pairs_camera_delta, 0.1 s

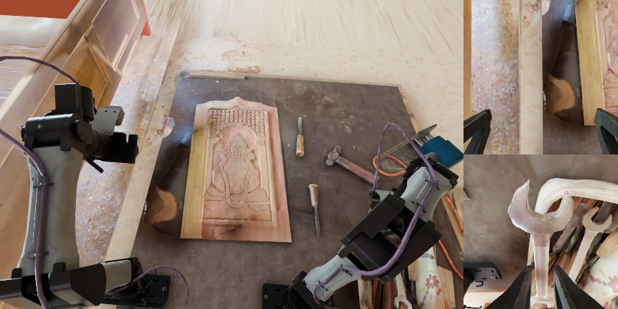R 419 217 752, -5 74 68, 99 10 -3, 19. L -292 -11 681, 1 10 99, 100 7 -2, 90. Camera 874, 3 -55 -83

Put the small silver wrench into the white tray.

R: position x=+34 y=+22 z=-15 rotation rx=-1.8 ry=+0.4 rz=+1.4 grip=-19 | L: position x=+0 y=+0 z=+0
